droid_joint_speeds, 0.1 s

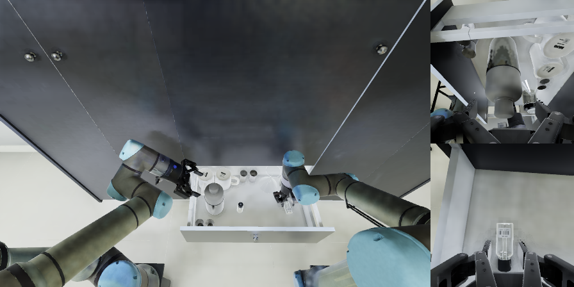R joints 95 -88 133 -125 -97 0, 332 -255 34, -17 -12 -98, -12 99 -10, 44. L joints 60 -104 135 -146 -132 56, 326 143 235, -6 -73 -68, 100 -9 0, 87. Camera -50 59 977, 62 3 -78, 1 -100 -3

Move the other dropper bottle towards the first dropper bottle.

[-0.01, 0.04, 0.02, -0.07, 0.00, -0.01, 0.49, 0.00, 0.00, 0.00, 0.00, 0.00, 0.00, 0.00]
